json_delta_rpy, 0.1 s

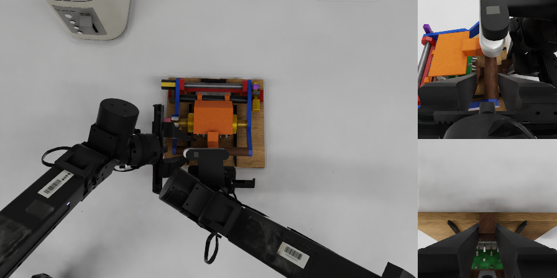R 274 -3 29, 56 -1 -83, 0 100 -1, 20. L 305 42 86, 18 -77 -61, -96 1 -29, 30. Camera 160 5 759, 24 0 -97, 2 -100 0

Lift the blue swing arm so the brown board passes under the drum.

{"right": {"grip": 0.00}, "left": {"position": {"x": -0.2, "y": -0.1, "z": 0.6}, "rotation": {"roll": 0.1, "pitch": -0.2, "yaw": 0.0}}}
